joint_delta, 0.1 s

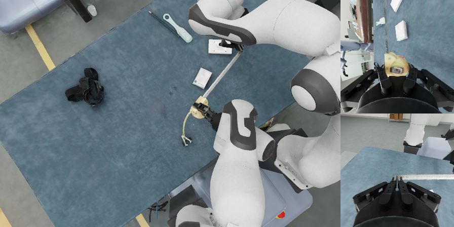R joints -2 30 5 -101 -11 88 125, 467 -276 150, -67 -18 -72, -28 96 1, 3. L joints -19 4 -32 -152 88 137 -101, 351 -21 115, 69 20 -70, -67 -21 -71, 61. Camera 302 137 1212, 10 -5 -99, -57 -82 -1

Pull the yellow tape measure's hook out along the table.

R493529488541477478476497 L501499501497495499500460
